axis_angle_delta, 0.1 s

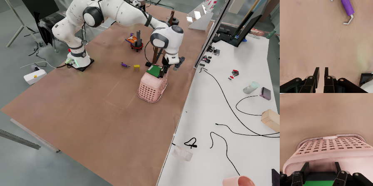R 758 -449 179, 0 0 -100, -14 -99 0, 56. L 233 276 172, 0 27 -96, -100 0 0, 14. Camera 861 -1149 871, -22 54 -81, 89 44 6

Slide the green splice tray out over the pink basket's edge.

right position: -1.7 0.3 -0.1; rotation: 0.03 -0.84 -0.54 0.2
left position: 0.0 0.0 0.0; gripper: 1.4
